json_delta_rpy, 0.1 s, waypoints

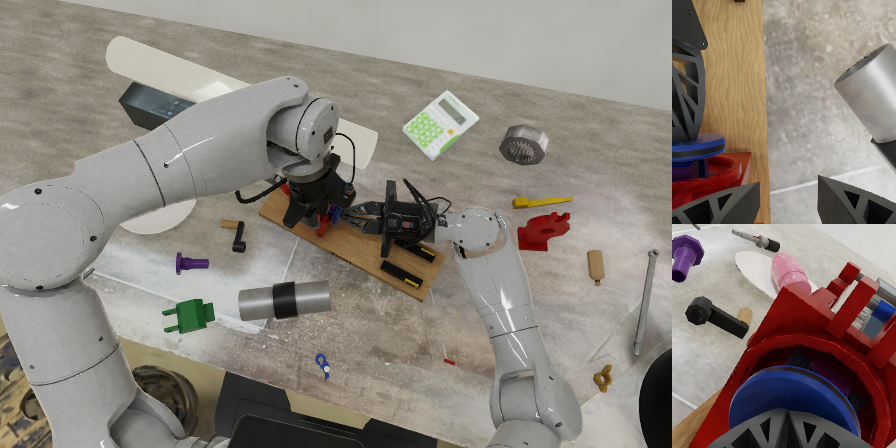R 483 35 104, 0 97 -26, 87 13 48, 0. L 424 77 201, -8 -12 -99, -95 30 4, 34. Camera 105 -29 965, 38 9 -92, 23 -97 0

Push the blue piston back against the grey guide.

{"right": {"position": {"x": 0.9, "y": 3.5, "z": -0.2}, "rotation": {"roll": 0.2, "pitch": -0.1, "yaw": 0.1}}, "left": {"position": {"x": -0.1, "y": 0.2, "z": 0.2}, "rotation": {"roll": 0.7, "pitch": 0.0, "yaw": 0.1}, "grip": 0.38}}
